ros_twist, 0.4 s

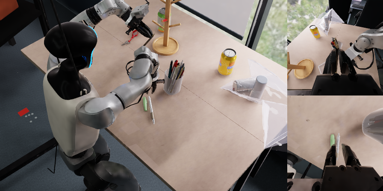R 303 -3 55, -1 0 -100, 88 -47 -2, 15. L 379 100 243, 38 -77 -51, -89 -45 2, 6. Camera -222 -687 1069, 37 52 -77, 81 -58 0

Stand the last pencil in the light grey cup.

right_twist: {linear: {x: 0.007, y: -0.003, z: -0.065}, angular: {x: -0.01, y: 0.00, z: -0.07}}
right_gripper: {position: 0.015}
left_twist: {linear: {x: 0.000, y: 0.000, z: 0.000}, angular: {x: 0.00, y: 0.00, z: 0.00}}
left_gripper: {position: 0.000}
